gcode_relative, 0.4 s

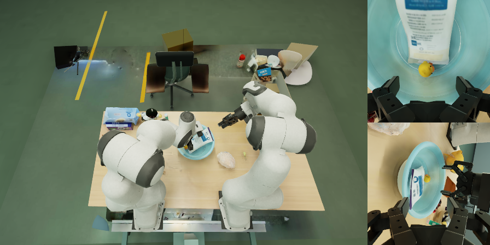R 419 -192 179, -31 78 -54, -21 50 84, 58. L 341 24 102, 0 0 -100, -93 -36 0, 85. Camera -111 44 1237, 46 0 -89, -1 -100 0

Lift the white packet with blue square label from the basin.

T1 G91 G1 X-2.3 Y10.7 Z-22.0 A0.0 B0.0 C-0.4 S58.3
T2 G91 G1 X0.0 Y0.0 Z0.0 A0.0 B0.0 C0.0 S85.0
